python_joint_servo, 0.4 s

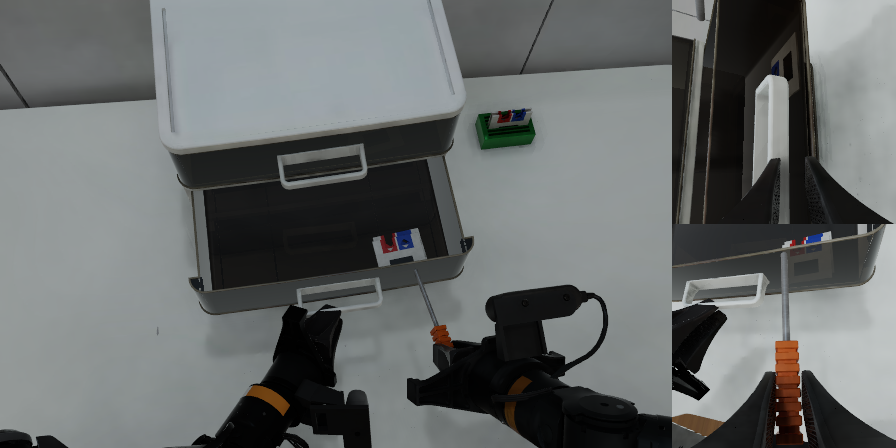R joints 70 58 -36 -35 48 88, 160 -112 217, 52 32 -79, 13 -95 -30, 14. L joints -71 99 -25 -47 -51 92, 227 7 147, 78 -49 -38, -46 -3 -89, 13. Camera 5 23 950, 39 -4 -92, -9 -100 0
right.servo_j([1.215, 1.021, -0.635, -0.609, 0.832, 1.535])
right.gripper.move(0.014)
left.servo_j([-1.238, 1.731, -0.436, -0.826, -0.888, 1.611])
left.gripper.move(0.013)

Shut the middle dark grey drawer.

right.servo_j([0.894, 0.895, -0.550, -0.621, 0.685, 1.204])
right.gripper.move(0.000)
left.servo_j([-1.025, 1.789, -0.495, -0.577, -0.873, 1.558])
left.gripper.move(0.008)
